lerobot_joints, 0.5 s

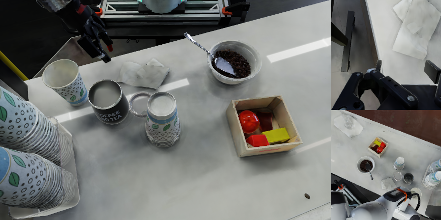R joints -33 -1 -4 -157 39 140 12, 305 -152 57, 11 42 -90, 98 10 16, 73. Camera 745 21 532, -46 -1 -89, 0 100 -2
{"j1.pos": -32.9, "j2.pos": -0.7, "j3.pos": -4.3, "j4.pos": -157.2, "j5.pos": 38.8, "j6.pos": 140.3, "j7.pos": 11.7, "grip.pos": 88}

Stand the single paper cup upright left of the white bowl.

{"j1.pos": -40.3, "j2.pos": 2.1, "j3.pos": -12.3, "j4.pos": -153.4, "j5.pos": 50.8, "j6.pos": 127.8, "j7.pos": 9.4, "grip.pos": 100}
